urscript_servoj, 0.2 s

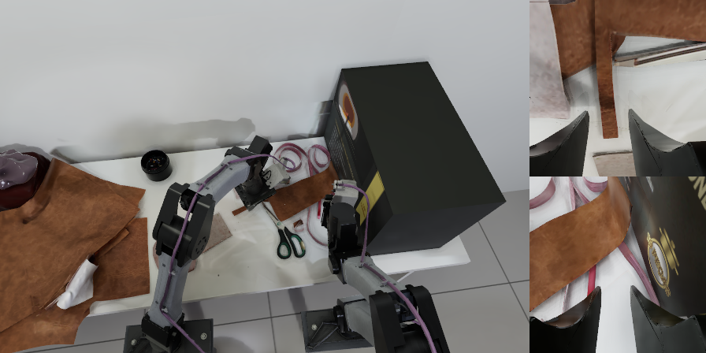R joints 5 67 12 31 15 6, 315 -240 79, 91 -18 -39, -19 -98 1, 26. L joints -31 127 98 -52 6 34, 369 9 27, 7 -17 -98, -91 -41 0, 36. Camera -90 -13 948, 51 -3 -86, -7 -100 -1
servoj([0.0958, 1.1721, 0.2176, 0.5401, 0.2650, 0.1087]) # right
rq_move(178) # right
servoj([-0.5487, 2.2149, 1.7106, -0.9152, 0.1065, 0.5967]) # left
rq_move(149) # left

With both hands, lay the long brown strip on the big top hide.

rq_move(179) # right
servoj([-0.5545, 2.2629, 1.6958, -0.8827, 0.0948, 0.5817]) # left
rq_move(152) # left
